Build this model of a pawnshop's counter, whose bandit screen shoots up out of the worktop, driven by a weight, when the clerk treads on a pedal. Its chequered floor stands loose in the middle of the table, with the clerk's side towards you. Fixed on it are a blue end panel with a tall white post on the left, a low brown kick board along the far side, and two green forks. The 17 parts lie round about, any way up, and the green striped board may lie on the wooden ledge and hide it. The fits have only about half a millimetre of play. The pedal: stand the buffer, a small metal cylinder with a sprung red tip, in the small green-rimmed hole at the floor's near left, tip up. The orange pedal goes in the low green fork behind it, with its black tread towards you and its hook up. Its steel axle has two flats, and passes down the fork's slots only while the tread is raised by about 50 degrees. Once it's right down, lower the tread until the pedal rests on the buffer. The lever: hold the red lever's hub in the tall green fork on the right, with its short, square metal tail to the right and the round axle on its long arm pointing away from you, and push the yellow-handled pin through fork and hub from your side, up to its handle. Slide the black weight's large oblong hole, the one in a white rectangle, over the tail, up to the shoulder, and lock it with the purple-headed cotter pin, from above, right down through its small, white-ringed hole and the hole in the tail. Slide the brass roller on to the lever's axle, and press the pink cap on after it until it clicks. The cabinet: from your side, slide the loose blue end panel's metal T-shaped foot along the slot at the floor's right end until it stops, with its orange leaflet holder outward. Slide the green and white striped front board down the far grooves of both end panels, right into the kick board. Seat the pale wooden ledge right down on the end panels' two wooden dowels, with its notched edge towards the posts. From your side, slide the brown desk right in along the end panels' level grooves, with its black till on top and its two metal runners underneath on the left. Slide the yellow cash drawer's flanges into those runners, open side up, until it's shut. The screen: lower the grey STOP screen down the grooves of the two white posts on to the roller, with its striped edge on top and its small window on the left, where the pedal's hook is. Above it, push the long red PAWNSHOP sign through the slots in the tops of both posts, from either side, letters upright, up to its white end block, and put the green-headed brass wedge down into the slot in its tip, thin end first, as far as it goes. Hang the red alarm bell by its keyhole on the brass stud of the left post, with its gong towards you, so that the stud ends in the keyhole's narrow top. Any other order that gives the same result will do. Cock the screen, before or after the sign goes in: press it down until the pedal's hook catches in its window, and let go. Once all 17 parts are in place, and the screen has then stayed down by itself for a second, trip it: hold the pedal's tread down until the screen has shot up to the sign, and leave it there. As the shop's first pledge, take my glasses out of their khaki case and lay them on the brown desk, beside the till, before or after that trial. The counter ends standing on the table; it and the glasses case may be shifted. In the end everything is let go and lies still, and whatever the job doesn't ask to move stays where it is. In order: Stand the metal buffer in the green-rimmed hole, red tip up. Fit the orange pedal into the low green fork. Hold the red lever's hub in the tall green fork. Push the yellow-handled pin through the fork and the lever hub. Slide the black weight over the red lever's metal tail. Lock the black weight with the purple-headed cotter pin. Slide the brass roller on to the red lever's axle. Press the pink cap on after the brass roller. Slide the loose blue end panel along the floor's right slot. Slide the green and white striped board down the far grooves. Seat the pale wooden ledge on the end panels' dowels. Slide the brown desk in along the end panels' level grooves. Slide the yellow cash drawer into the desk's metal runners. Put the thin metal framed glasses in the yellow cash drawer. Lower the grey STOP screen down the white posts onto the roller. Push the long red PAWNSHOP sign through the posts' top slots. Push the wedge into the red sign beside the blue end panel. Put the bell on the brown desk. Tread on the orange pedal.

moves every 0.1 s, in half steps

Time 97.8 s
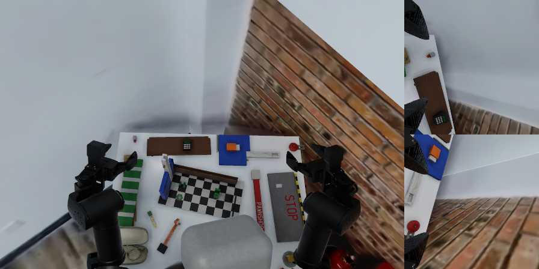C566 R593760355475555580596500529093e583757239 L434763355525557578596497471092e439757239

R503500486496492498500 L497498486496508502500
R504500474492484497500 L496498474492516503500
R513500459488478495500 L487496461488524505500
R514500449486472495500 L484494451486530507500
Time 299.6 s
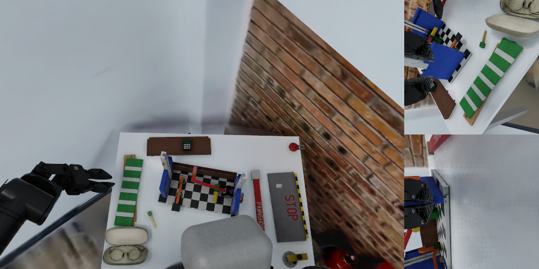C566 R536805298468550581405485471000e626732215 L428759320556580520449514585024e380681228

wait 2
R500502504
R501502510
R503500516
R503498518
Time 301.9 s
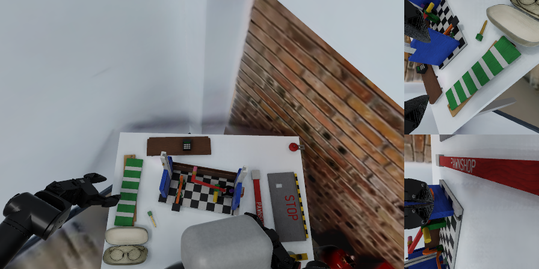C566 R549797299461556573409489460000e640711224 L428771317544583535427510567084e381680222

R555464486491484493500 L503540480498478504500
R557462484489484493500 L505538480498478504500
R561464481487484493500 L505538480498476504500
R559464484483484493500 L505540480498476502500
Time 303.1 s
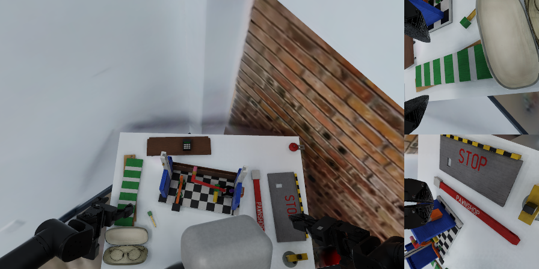C566 R585774292448577537421473445000e631642248 L428793310513585551402502521085e381682225

R565468487480498501500 L509540483498482502500
R559472490482500501500 L511536487498486500500
R547478489484502501500 L503530492498488502500
R539484491488500501500 L503524492498492500500
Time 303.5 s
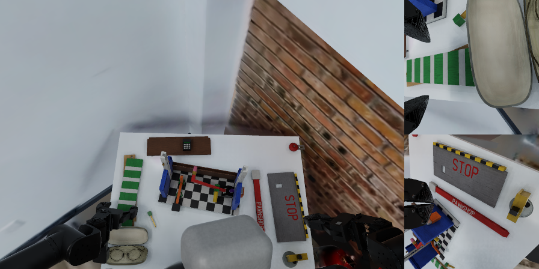C566 R595769290446580528422465449000e625634248 L430799308507586551401501512085e380686229

R526490494492500501500 L502516494
R522492494494500500500 L500514496498496502500
R518490493494500500500 L500512500
R520492495494502500500e487490511 L502512500500498500500
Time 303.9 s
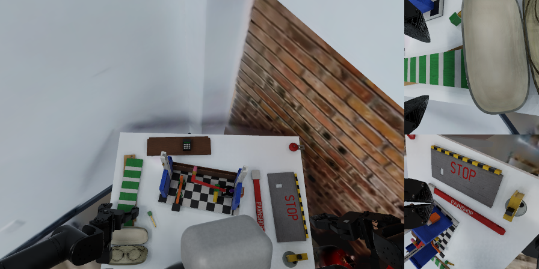C566 R598766290446580525422462450000e623632249 L430801308505586551400500509085e380687231

R516494495 L498510500
R513498491494500500500 L500510498498498500500
R513496491494500500500 L500508500
R514496493494500500500 L500508500500496500500
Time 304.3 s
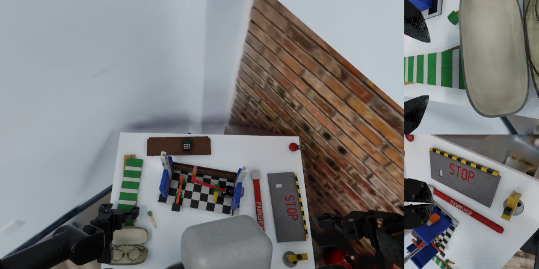C566 R601765289445580523422460451000e622631250 L430803308504586551400500508085e380688232

R512496493 L498508500
R508500493 L502508498
R506502494 L500504498
R504502494
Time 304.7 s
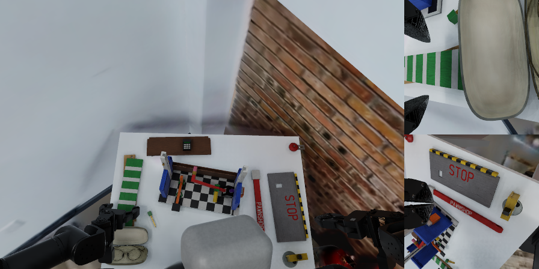C566 R602764289445580522422460451000e621631250 L430804308504586551400500507085e380689233

R502502494
R502502494
R502502494
R502502494
R502502494
R502502494
R500502496
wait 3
L501512508
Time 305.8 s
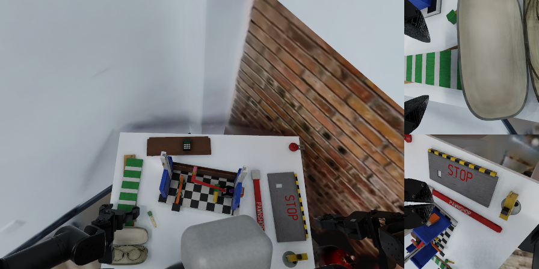C566 R602765289445581521422460452000e621631250 L430804308503586551400500507085e381689233

L501524516
L505518512
L505516508
L503518510
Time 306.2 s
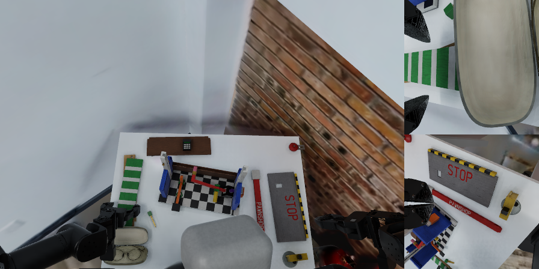C566 R602765289445581521422460452000e621631250 L430808311503586551400500506085e381691236

L505518510
L505514510
L505514508
L504508504
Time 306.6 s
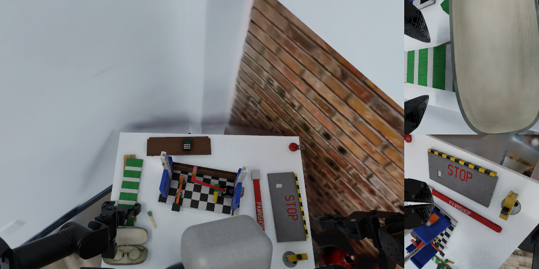C566 R602765289445581521422460452000e621631250 L430810312503586551400500506085e381693239

L504508504
L504510506
L505512508
L504508504
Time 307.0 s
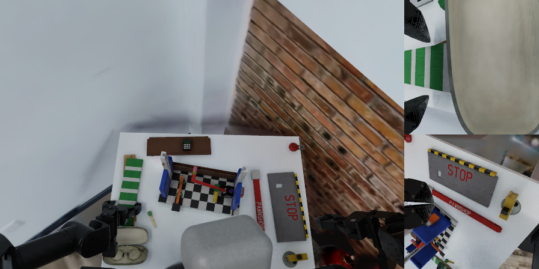C566 R602765289445581521422460452000e621631250 L430812313503586551400500506085e382694241

L504502502
L504500500
L504500500
L504500500
L504500500
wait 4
L502500500498500500460
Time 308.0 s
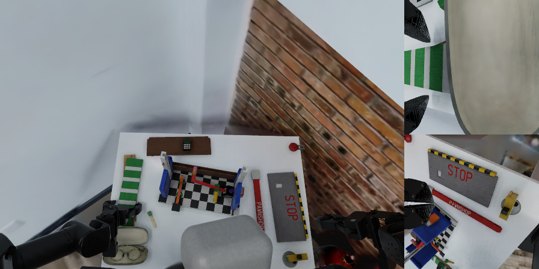C566 R602765289445581521422460452000e621631250 L430813313503586550400500507082e382694241

L502500500498500500460
L500498504500500500460
L496498504500500502460
L496498504502500502460
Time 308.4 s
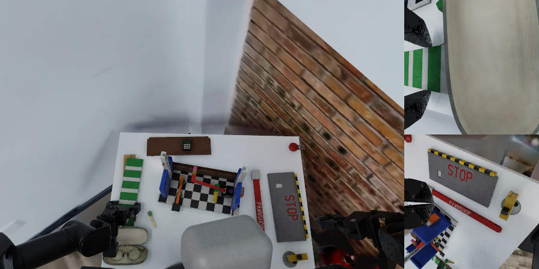C566 R602765289445581521422460452000e621631250 L431813313504587550400500507069e382695241

L496498504502500500460
L498498504
L496500502
L494500502
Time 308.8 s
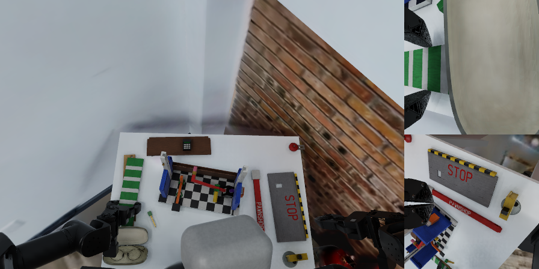C566 R602765289445581521422460452000e621631250 L431813313504586550400501507069e382695241

L494498502
L494498502
L494498502
L494498502
L494498502
L496500502
L498500504
L498500502
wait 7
L500488502
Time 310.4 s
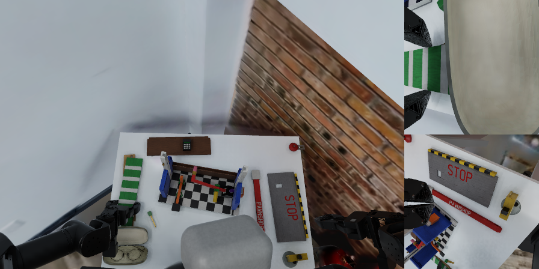C566 R602765289445581521422460452000e621631250 L430812313504586550400500507069e382694240

L500476502
L498452502
L496434502500502496490
R486490505494504502522 L490424505499504492490
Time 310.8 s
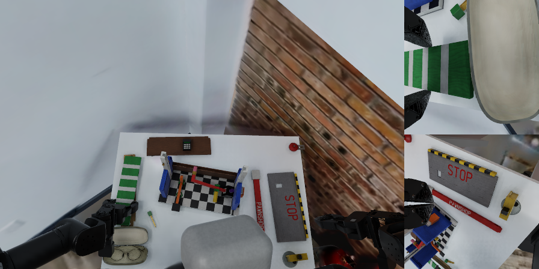C566 R602764289445581521422459453002e621630251 L429804312506587549400502508069e381689235

R473480512492506505522 L486420507499504492490
R467476514492504507519 L484426505499504492490
R449464522489508509508 L488410507499506488490
R430448531483512511500 L486394505497506486490
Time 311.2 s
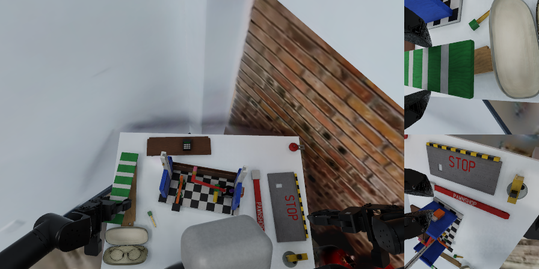C566 R596760291443580519421453461021e616627252 L427791312513588546401509512069e380683225

R413438539481512515500 L499382512499508486490
R411436541481514515500 L515384513499508486490e506464471
R409436539481514513500 L539388511499510486490e503470488
R409436539481512513500 L551394506499510486490
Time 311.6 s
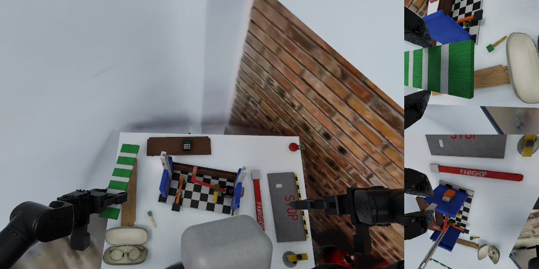C566 R576746299435575513424438481022e602620256 L432767312527587541404522517069e382676219

R411436541481512515500e468484500 L563398505499510486490
R415438542481514513500e484492497 L567402507499510486490
R411434547483514515500 L581412508499510486490
R411434545483514515500 L585420508497510486490
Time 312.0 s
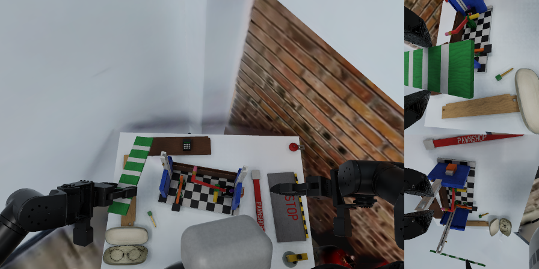C566 R560735306430570510429429497022e596617257 L444750313536585538407531521069e381676222

R413436542481514513500e489500511 L594426503497512484490
R415438540481514513500e505506510 L597430505497512484490
R425442540485512515500 L586446500497510488490
R438454533487510511500 L574456501499508490490
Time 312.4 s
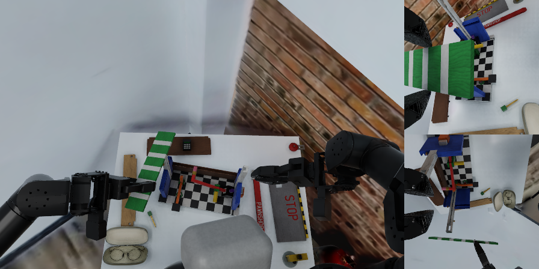C566 R542721314423563508439423517022e593617260 L463736313548582532413541525069e380680234

R444462528487510509500e501506512 L570462499499508490490
R467476518494506504500e526510502 L546476499500506494490
R469478516496504506500 L550480498498506494490
R459478517492506507500 L564478497497506490490
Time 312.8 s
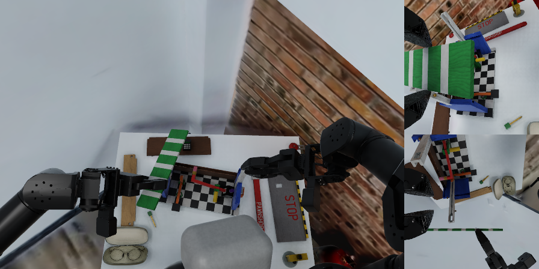C566 R534716318421560508443422525022e593618262 L474731313553580529416546527069e381682241

R453478519490506507500e499506514 L576474496497508488490
R473488512494504504500e520510505 L548484494498506494490
R481492509 L552488494498506494490
R479496510498502502500 L564486497497506492490
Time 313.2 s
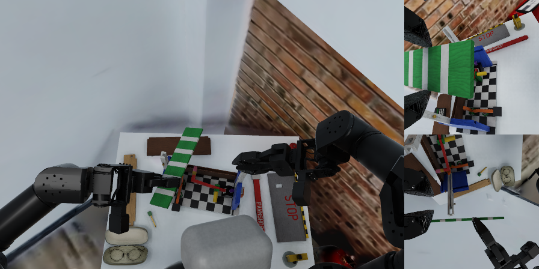C566 R528714320419559508446421529022e594619263 L483729314557578527418550529069e382684248

R475498508496502502500 L580486492497508490490
R484498505e520508503 L554492492497506492490
R496500502e532510496 L551492490497506492490e515530537
R498496504 L554490494497506492490e519534543
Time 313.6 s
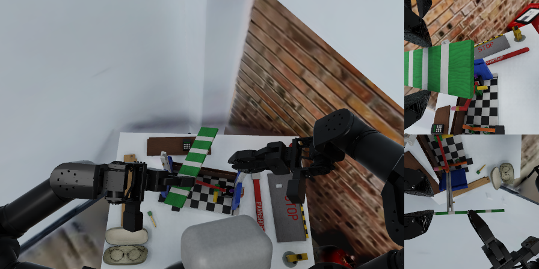C566 R525714320419558508446422531022e596620264 L496726313563574523423556531069e385689258

L560488492497506492490
L546490497498504494490
Re516504495 L532494494498504496490
Re520504495 L524496494498504496490
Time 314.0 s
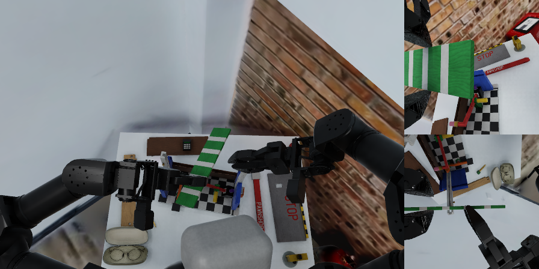C566 R525714321419558508446422531022e597621264 L504725313566572521425559532069e389693264

L524496496
L524496496
L520496497500502498490
L518498495500504496490
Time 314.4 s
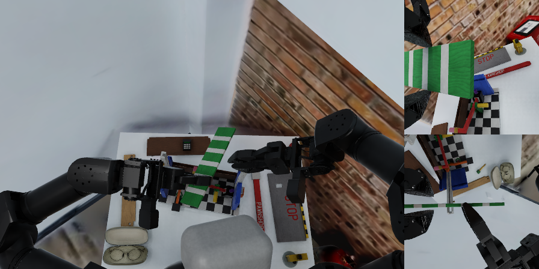C566 R525714321419558508447421531022e598621264 L508724313567571520427560532069e390694267

L516498495
L514500495
L516498495498502498490
L512498495
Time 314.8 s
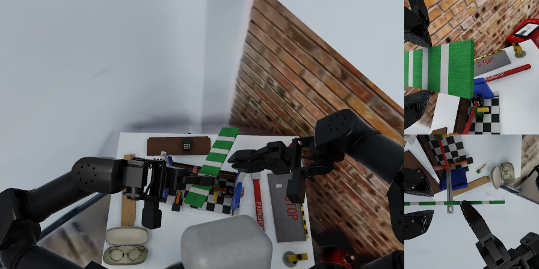C566 R525714321419558508447421531022e598621264 L510724313568571519428561532069e391695269

Re510502495 L506498496
Re510502495
hold
hold
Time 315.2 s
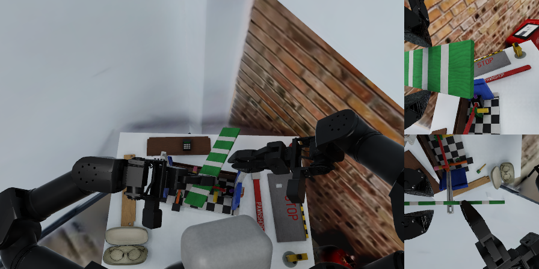C566 R525714321419558508447421531022e599622264 L510724313568570519428561532069e392695269

hold
R488508499
R476516500
R480512497
R482512497
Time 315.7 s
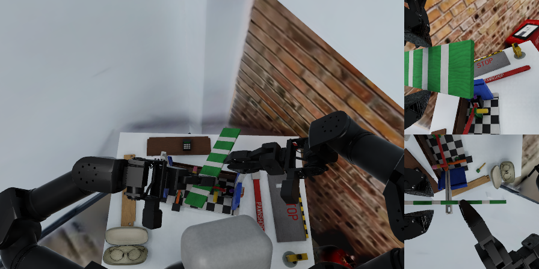C566 R522716321419558508447421531022e598622266 L511724313568570519428561533069e392695269

R482512501
R482514497e505508508
R486510499e508508505
R486506499
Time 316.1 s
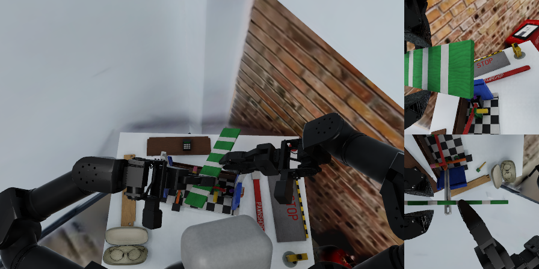C566 R518718321419558508447421531022e598623267 L511724313568570519428561533069e392695269

R492504499
R494506498
R492506501
R488508501
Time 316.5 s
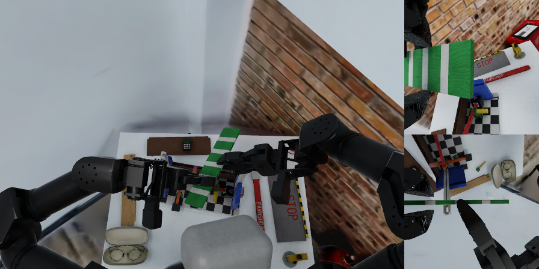C566 R517719321419558508447421531022e597624268 L511724313568570519428561533069e392695269

R490506501
R496504498e510506501
Re512504499
hold
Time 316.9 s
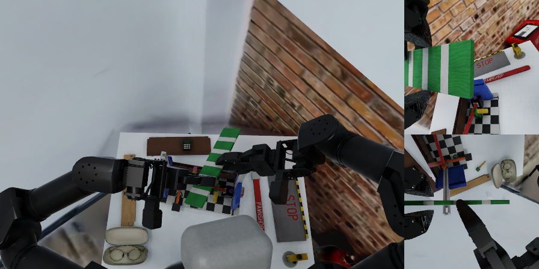C566 R516720321419558508447421531022e598624269 L511724313568570519428561533069e392695269

hold
hold
R500500500500500500478
R500500500500500500478
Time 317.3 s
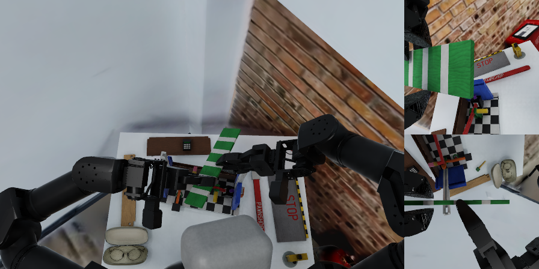C566 R516720321419558508447421531012e598624269 L511724313568570519428561533069e392695269

R500500500500500500485
R498498500500500500493
R498498500500500500493
R498498500500500500493
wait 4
L500500500500500500516
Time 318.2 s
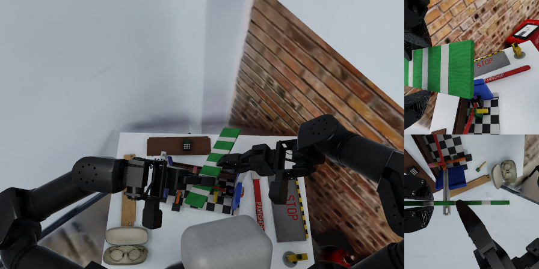C566 R516720321419558508446422531008e598624269 L511724313568571519428561533069e392695269

L500500500500500500516
L500500500500500500515
R504502502 L498502500500500500507
R504502502 L500502500
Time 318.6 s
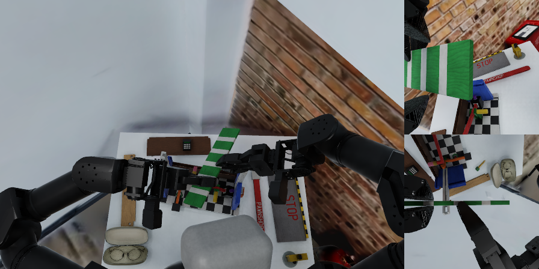C566 R516720321419558508447421531008e598624269 L511723312569570518428562533085e392695269

L498502502
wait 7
R508504501496506498493 L490490499
R516508505490514497493 L482480495
R527510510483522493493 L462472497500496502500
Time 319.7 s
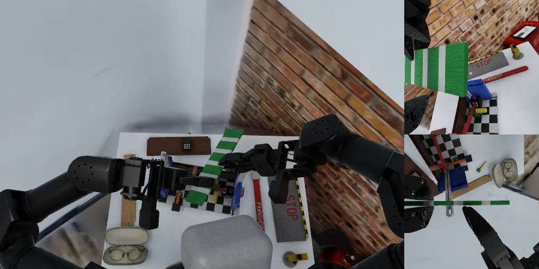C566 R518721322421560510448424539008e597624268 L508722311568571518428562532085e390694267

R533514516479526491493 L448470496
R534518522479524491493e502498498 L434486501498490504500
R530520524479524491493e508504501 L426502505496484504500
R520514523484518495493 L442508502496486504500
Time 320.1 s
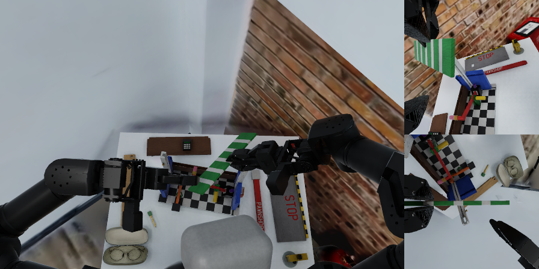C566 R524724326426566514452434558008e597623268 L495720312565573521424560525085e385688256

R515518519486514495493 L446520502496486504500
R514524521484516495493 L444530504494484504500
R514526521481516493493e503512516 L434540507492482507500
R509518513488510495493e513512509 L456528503494488504500
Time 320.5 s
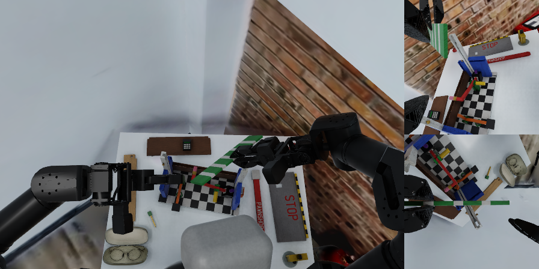C566 R528729330431571514456443570008e595624271 L484725313560576525420558515085e382684246

R497518516490510499493 L456528503496488504500
R495528520484512497493 L446532506494484504500
R500538522480514495493 L434540507492480505500
R499526516488510497493e507518520 L456528505496486502500
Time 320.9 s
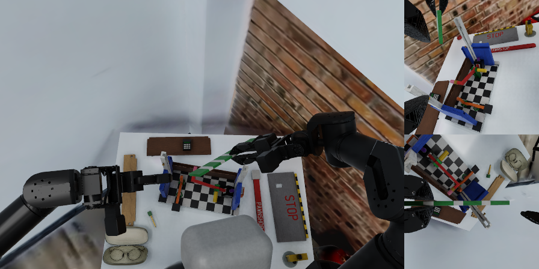C566 R528734334434574512461452579008e594627275 L474732314555578529418557505085e381680238

R493528515488508497493e511520517 L454528505496486504500
R485528517484510497493 L446532506494482504500
R485538519482514495493 L436538507492480505500
R489526513488508495493 L456528503494486502500
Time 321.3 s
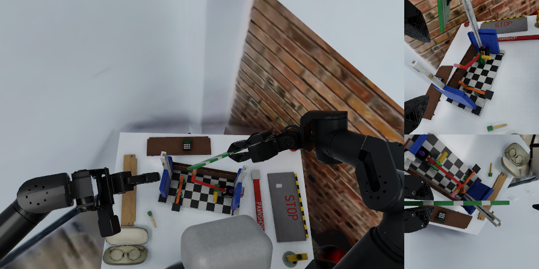C566 R527740338437577509467462586008e593631280 L464738315550581532416554494085e381677231

R489524509488508495493e503516516 L454528505496486502500e502476474
R487526515485514493493e503518516 L444532508496482502500e504472472
R479528514484516495493 L432538509494478504500
R483518509490508497493 L454526505496486502500
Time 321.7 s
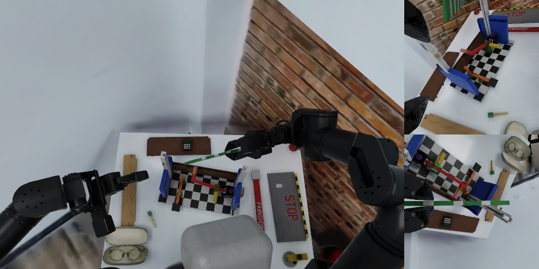C566 R525745341441580507473472592008e592633283 L455743317545582535417553484085e381673227

R484520505489508493493 L454528503496486502500
R485522509487514491493e491510513 L444532506496482502500
R477524508487516491493e491512515 L434540507494478502500
R478512504492510497493 L456528503496484500500
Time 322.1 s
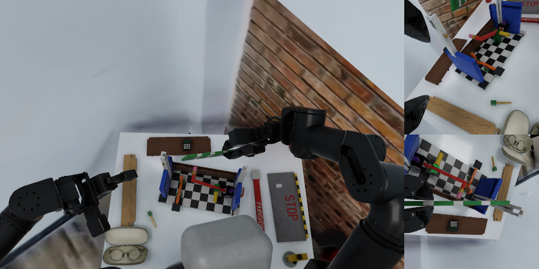C566 R523750343446584506481481596008e589635286 L443750318539584538419551472085e382671223

R478512502491510493493 L456528503496484500500
R480518505489516487493 L444532508496482502500
R472518502487516487493e481512515 L434538509494480502500
R468522500487520485493e481518519 L438536507494480502500
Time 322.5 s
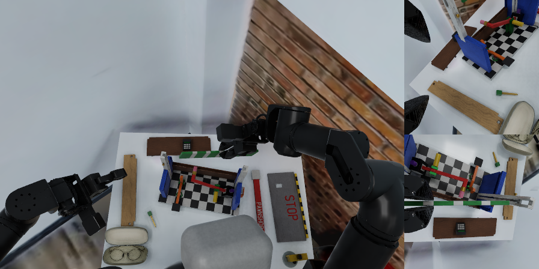C566 R520754344456590505493491599008e583636288 L433756320533585540422549461085e382670222

R456520501485526485493 L442534506496480502500
R464512499491514491493 L466520502498488500500
R468516496493512488493e475518518 L488508499
R472524496491520485493e472526522
